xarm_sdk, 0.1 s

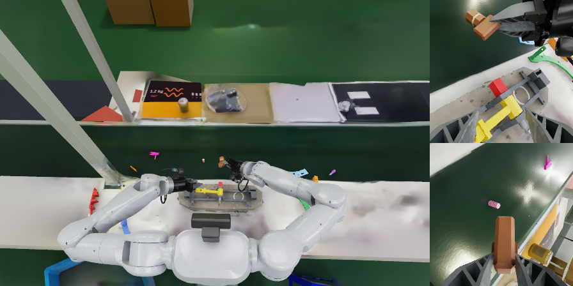R 483 -40 151, 51 64 -58, 17 59 79, 16. L 353 89 184, 34 -75 -57, -56 -65 52, 40. Camera -124 -32 1317, 53 4 -85, 3 -100 -2
right.set_servo_cartesian([483.5, -39.5, 150.8, 126.1, 11.1, 149.2])
right.set_gripper_position(161)
left.set_servo_cartesian([353.0, 89.0, 184.3, 137.9, -39.2, -10.8])
left.set_gripper_position(407)

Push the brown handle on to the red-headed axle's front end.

right.set_servo_cartesian([474.0, -38.4, 157.7, 122.6, 8.9, 149.1])
right.set_gripper_position(0)
left.set_servo_cartesian([352.0, 88.4, 185.1, 134.9, -37.6, -5.8])
left.set_gripper_position(413)
